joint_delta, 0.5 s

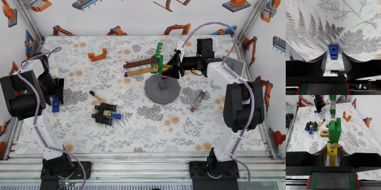R joints 8 104 72 -12 -66 -40, 405 -110 164, 18 94 -29, 98 -19 0, 34. L joints 17 116 81 -53 -2 10, 324 412 15, 1 1 -100, 14 -99 -1, 54. Camera -177 -3 948, 50 -1 -87, 0 -100 1

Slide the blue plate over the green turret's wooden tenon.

R500500500500500500466 L500498497501500500446
